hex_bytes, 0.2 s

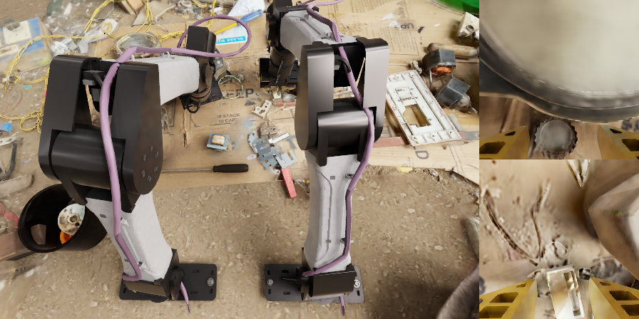R 92 553 462, 0 98 21, 100 0 -1, 38. L -121 549 427, -15 87 46, 94 -2 34, 48. Camera 573, -2 92 39, 100 2 0

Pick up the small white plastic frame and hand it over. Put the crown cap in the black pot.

8067FF8068008008009A17F280C8088077EC8067E6
